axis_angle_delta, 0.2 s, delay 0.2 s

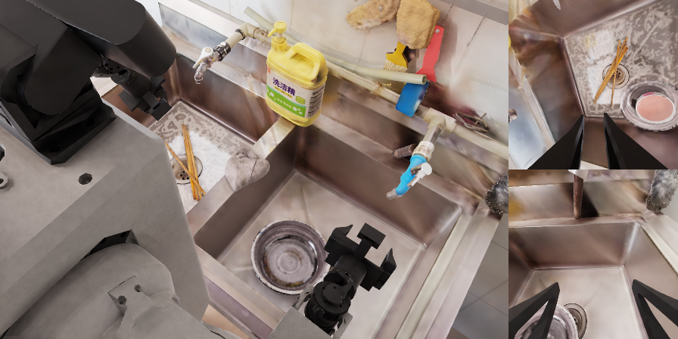R 446 -249 255, 94 0 -35, -1 -100 -2, 89. L 427 317 318, 34 -18 -92, -90 24 -38, 23. Camera 17 -264 1041, 45 33 -83, 60 -80 0

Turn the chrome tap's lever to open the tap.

right gripper: 8.9
left position: 3.9 0.3 7.8; rotation: -0.67 -0.35 0.65 16.7; gripper: 0.5
